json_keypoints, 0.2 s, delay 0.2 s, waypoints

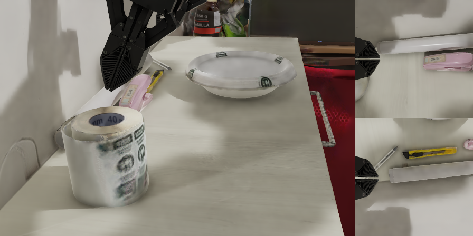R 591 -193 80, 53 17 -83, 85 -12 51, 2. L 565 216 99, 42 7 -91, -91 8 -41, 1. Camera 367 759 286, 19 -90 -40, -98 -19 -3
{"right": {"points": [528.3, -213.0, 179.9, 581.8, -191.5, 74.1, 600.9, -194.2, 85.6]}, "left": {"points": [514.8, 207.2, 207.7, 555.0, 216.5, 94.5, 574.4, 214.7, 103.3]}}

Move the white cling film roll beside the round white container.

{"right": {"points": [528.7, -213.2, 180.1, 582.5, -191.9, 74.4, 600.5, -194.4, 85.2]}, "left": {"points": [551.3, 247.8, 187.1, 594.3, 258.0, 75.1, 613.3, 256.8, 84.2]}}
